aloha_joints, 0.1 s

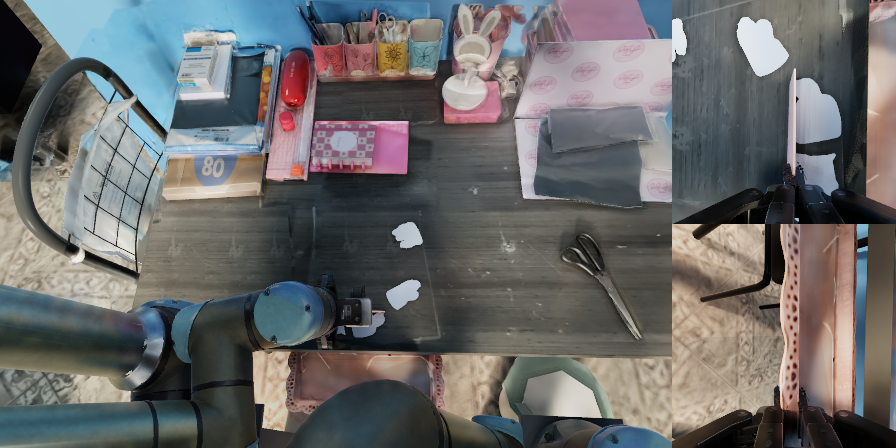R joints 173 -40 157 -219 -136 167, 95 -32 -55, 74 5 -67, 67 0 74, 11. L joints 10 -111 158 -145 -75 -169, 243 96 47, 27 -8 -96, -96 -2 -27, 2. Camera 17 -2 863, 44 11 -89, 5 -99 -10
[0.177, -1.943, 2.759, -2.522, -1.315, -2.946, 0.02, 3.018, -0.695, 2.744, -3.829, -2.381, 2.919, 0.12]

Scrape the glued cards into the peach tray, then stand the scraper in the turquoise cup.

[0.136, -1.992, 2.769, -2.472, -1.334, -2.991, 0.00, 3.018, -0.695, 2.744, -3.829, -2.381, 2.919, 0.00]
